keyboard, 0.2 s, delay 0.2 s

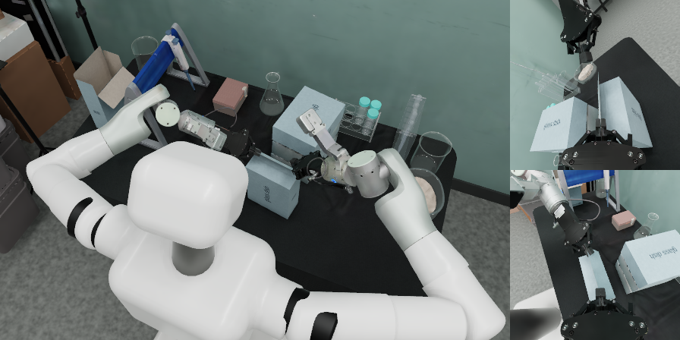R 101 972 663, -52 64 56, 73 0 68, 0. L 6 1025 733, 88 44 -16, -43 61 -67, 1. Camera 1255, 0 83 55, 100 0 0

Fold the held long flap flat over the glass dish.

R> d1 f4 w7 L> w1 z13
